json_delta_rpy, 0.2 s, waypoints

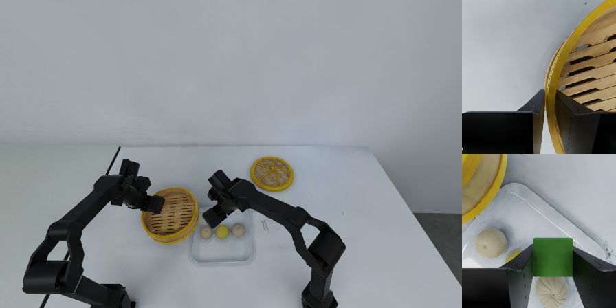R 310 -17 96, 28 24 -93, 64 -76 -1, 27. L 332 289 100, 25 -6 -97, -23 -97 0, 7. Camera -83 -51 836, 68 0 -73, -1 -100 -1

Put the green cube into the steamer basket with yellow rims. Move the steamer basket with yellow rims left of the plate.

{"right": {"position": {"x": 0.8, "y": -1.6, "z": 0.8}, "rotation": {"roll": 0.4, "pitch": 0.3, "yaw": 0.3}, "grip": 0.00}, "left": {"position": {"x": -50.9, "y": 27.5, "z": -12.7}, "rotation": {"roll": 0.0, "pitch": 0.1, "yaw": -0.1}, "grip": 0.00}}
